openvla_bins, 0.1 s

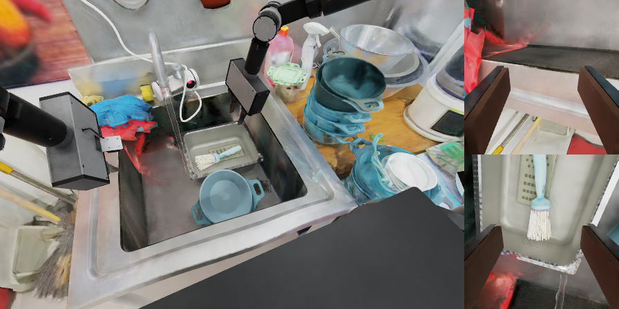R 14 -129 731, -21 52 83, 49 79 -37, 48. L -266 10 485, -8 22 97, 30 93 -19, 41. Base. Head -22 53. Camera 772, 1 -61 -79

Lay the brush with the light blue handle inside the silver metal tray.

done
